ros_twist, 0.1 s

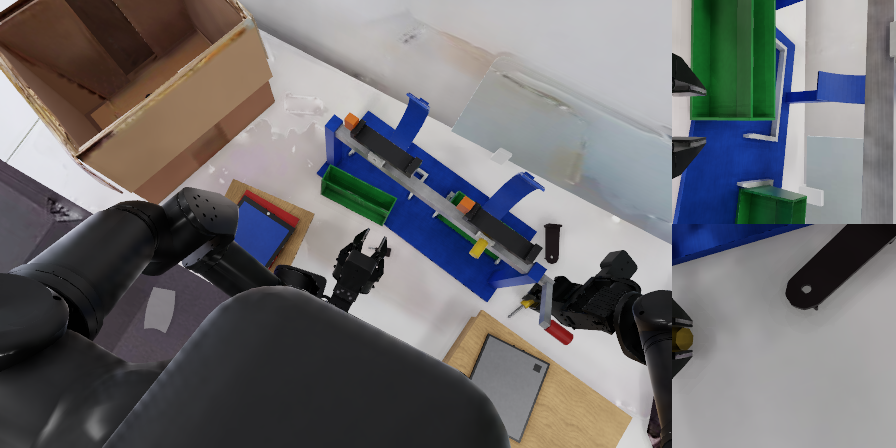R 382 -345 20, -4 19 -98, -38 -91 -16, 17. L 324 20 79, 89 0 -46, 0 -100 1, 31. Camera 159 20 966, 17 9 -98, 47 -88 0

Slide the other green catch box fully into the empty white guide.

right_twist: {linear: {x: 0.000, y: 0.000, z: 0.000}, angular: {x: 0.00, y: 0.00, z: 0.00}}
right_gripper: {position: 0.000}
left_twist: {linear: {x: 0.004, y: -0.006, z: -0.017}, angular: {x: 0.03, y: -0.06, z: -0.03}}
left_gripper: {position: 0.030}
